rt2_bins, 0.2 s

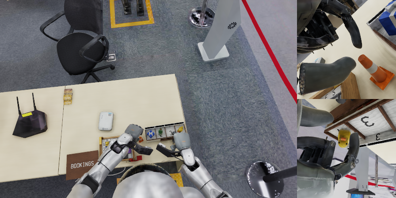R 395 -162 79, 21 8 -97, 92 33 23, 30, tips -50 146 34, -14 180 84, -19 120 31, -40 123 35, -59 115 34. L 427 44 67, 10 5 -99, -85 53 -6, 21, tips 44 -120 84, 40 -149 119, 16 -111 61, -1 -116 67, -23 -112 66. Camera 35 -6 1305, 46 -1 -89, -6 -100 -2

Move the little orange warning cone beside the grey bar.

0 128 128 128 128 128 128 114 128 128 128 128 128 128 128 128 128 128 128 128 128 128 128 127 126 117 128 128 128 180 128 128 128 128 128 128 128 128 128 128 128 128 128 128 128
